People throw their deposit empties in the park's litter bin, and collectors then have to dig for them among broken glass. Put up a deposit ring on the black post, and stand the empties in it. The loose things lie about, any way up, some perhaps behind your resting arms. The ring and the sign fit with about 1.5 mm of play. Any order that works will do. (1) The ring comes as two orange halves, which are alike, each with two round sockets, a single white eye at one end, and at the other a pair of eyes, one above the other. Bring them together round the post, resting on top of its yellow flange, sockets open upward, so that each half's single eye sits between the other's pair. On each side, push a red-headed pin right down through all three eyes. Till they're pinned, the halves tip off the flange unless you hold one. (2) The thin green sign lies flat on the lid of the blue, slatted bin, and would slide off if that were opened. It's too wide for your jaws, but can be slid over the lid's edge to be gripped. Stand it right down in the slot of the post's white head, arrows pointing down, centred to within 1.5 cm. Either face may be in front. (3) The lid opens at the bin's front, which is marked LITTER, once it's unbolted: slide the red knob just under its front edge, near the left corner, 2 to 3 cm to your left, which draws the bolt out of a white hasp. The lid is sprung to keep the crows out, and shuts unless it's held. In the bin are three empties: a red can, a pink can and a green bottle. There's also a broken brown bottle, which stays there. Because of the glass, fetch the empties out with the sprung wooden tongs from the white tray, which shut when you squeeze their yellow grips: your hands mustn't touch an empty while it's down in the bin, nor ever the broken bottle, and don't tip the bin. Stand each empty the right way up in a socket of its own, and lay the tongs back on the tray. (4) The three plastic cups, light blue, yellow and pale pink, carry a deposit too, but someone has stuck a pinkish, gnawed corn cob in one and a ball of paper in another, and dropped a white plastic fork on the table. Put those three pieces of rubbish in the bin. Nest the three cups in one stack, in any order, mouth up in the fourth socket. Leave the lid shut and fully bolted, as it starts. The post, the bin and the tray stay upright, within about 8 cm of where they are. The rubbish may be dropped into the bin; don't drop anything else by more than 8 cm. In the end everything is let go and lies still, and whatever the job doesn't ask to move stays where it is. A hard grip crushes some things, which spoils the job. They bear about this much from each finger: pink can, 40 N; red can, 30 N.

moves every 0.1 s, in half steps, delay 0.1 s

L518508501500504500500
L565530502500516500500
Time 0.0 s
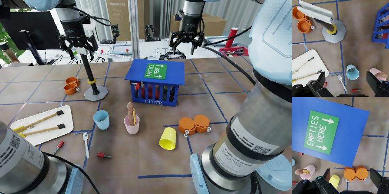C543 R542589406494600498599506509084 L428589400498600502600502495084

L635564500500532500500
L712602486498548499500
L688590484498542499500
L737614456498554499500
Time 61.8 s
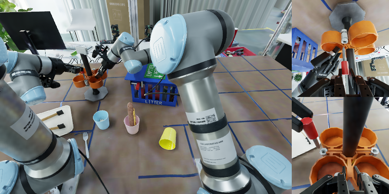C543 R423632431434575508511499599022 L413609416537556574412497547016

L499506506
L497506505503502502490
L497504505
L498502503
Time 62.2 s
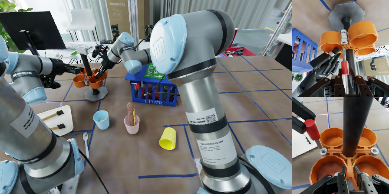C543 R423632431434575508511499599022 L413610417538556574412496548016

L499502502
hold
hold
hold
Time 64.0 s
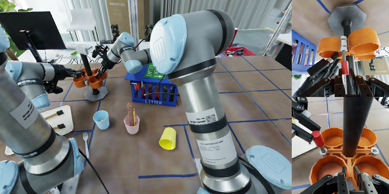C543 R423632431434575508511499599022 L412616417538553576411497546016

L500516500
L500516500
L500514500
L500514500
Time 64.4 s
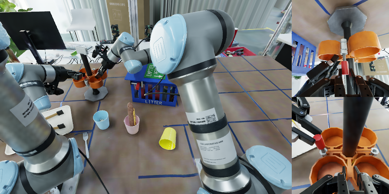C543 R423632431434575508511499599022 L412618417538553576411497546016

L500512500
L500512500
L500510500
L500510500
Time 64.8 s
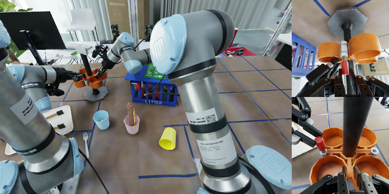C543 R423632431434575508511499599022 L412620417538553576411497546016

L500508500
L500508500
L500508500
L500508500
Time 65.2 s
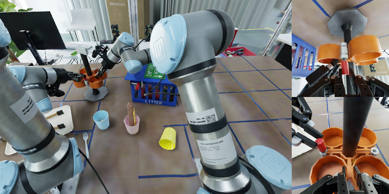C543 R423632431434575508511499599022 L412621417538553576411497546016

L500508500
L500508500
L500508500
L500508500
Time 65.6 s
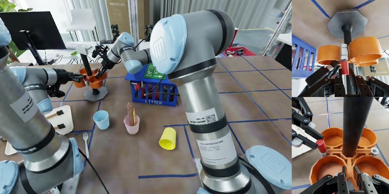C543 R423632431434575508511499599022 L412622417538553576411497546016

L500508500
L500506500
L500504500
hold
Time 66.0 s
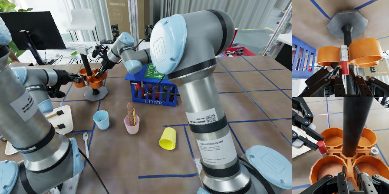C543 R423632431434575508511499599022 L412623417538553576411497546016

hold
hold
L500502500500500500516
L500502500500500500516
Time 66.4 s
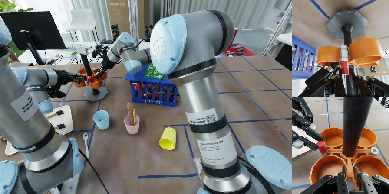C543 R423632431434575508511499599022 L412623417538553576411497546016

L500502500500500500516
L500502500498500499516
L500502500498500499516
hold
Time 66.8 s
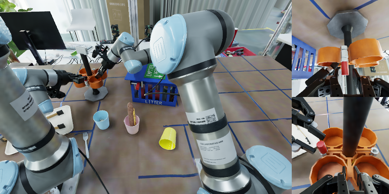C543 R423632431434575508511499599022 L412623417538553576411497546032

hold
hold
hold
hold
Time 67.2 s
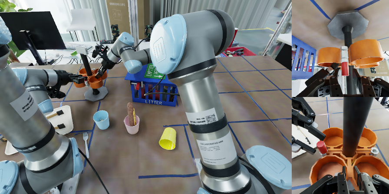C543 R423632431434575508511499599022 L412623417538554575411498546033

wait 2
L495482488
L489464478
L489448462488496500500
L494436449476492498500
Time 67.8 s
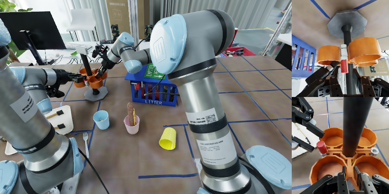C543 R423632431434575508511499599022 L412621416538554575411497546033

L501440445463488497500
L506444444455484495500
L509456450455484495500
L511464456459486495500
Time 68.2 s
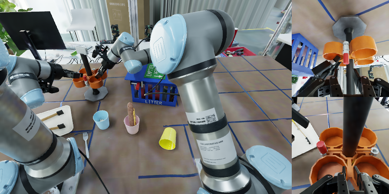C543 R423632431434575508511499599022 L411614410535563569409504542033

L509476468471490498500
L506486481480494498500
L504492489489496499500
L503498495
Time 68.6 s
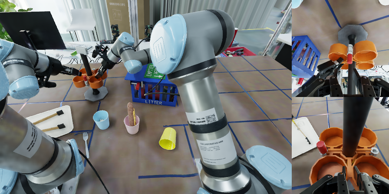C543 R423632431434575508511499599022 L412610406533571562408511537033

hold
hold
hold
L500512496496500500500
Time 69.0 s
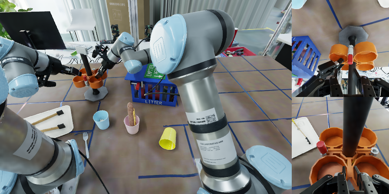C543 R423632431434575508511499599022 L412610406533572561407512536033

L492548482481496501500
L484598459458490502500
L474656424433482506500
L466700380407478510500
